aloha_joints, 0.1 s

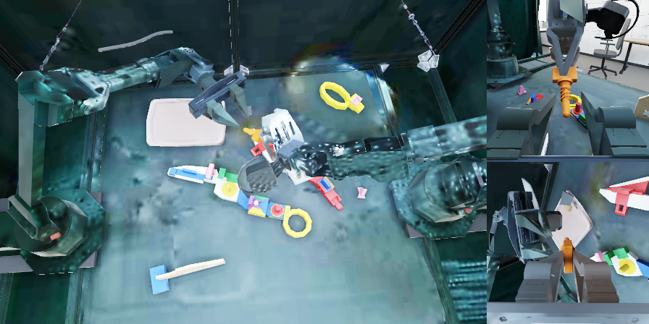R joints -1 -2 25 -57 43 0, 129 -37 192, 58 51 -63, -55 -33 -77, 10. L joints 47 39 -8 -82 97 -62, 180 6 182, -82 -57 -6, -57 82 6, 31. Camera -168 27 795, 37 -3 -93, -9 -100 -1
[0.816, 0.687, -0.144, -1.424, 1.685, -1.090, 0.57, -0.026, -0.028, 0.429, -0.996, 0.749, -0.003, 0.18]

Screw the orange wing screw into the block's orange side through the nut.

[0.833, 0.701, -0.166, -1.413, 1.700, -1.104, 0.57, -0.027, -0.026, 0.422, -0.996, 0.753, -0.005, 0.00]
